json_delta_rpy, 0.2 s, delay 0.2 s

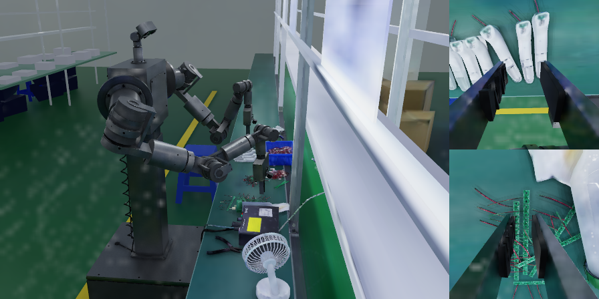R 515 -65 62, 7 -1 -100, -17 -98 0, 15. L 419 495 160, 2 0 -100, -2 -100 0, 31. Camera 513 -1777 891, -10 93 -34, 99 10 0

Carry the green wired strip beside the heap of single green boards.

{"right": {"position": {"x": 8.0, "y": -2.8, "z": -8.0}, "grip": 0.15}, "left": {"grip": 0.31}}
